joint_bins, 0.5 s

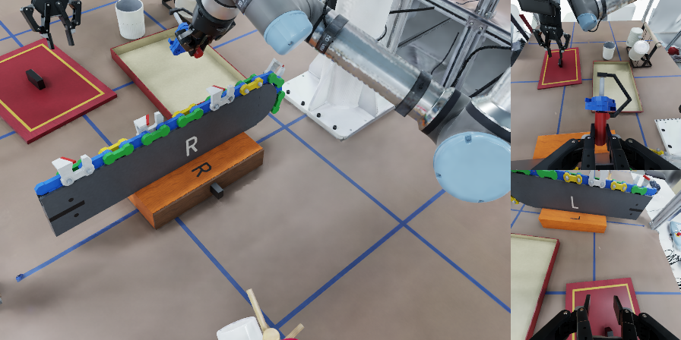R joints 65 -77 87 -40 141 -29, 586 -422 185, 17 44 -88, 99 -5 16, 45. L joints -34 -144 -95 -105 -123 13, 414 -106 280, -3 -50 -87, -100 6 0, 21. Camera 936 621 904, -47 -46 -75, -75 66 7

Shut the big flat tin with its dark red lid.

128 149 102 49 102 53 130 128 128 128 128 128 128 1
